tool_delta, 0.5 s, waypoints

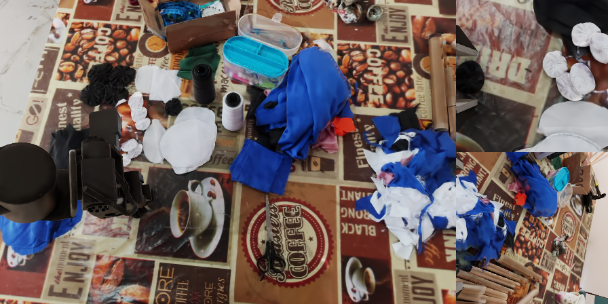R 437 495 106, -32 61 73, 92 1 39, 107. L -182 690 148, 0 100 1, 98 0 18, 49. Camera 711, 0 94 35, 100 0 0

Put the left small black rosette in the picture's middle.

L500499513500500500499
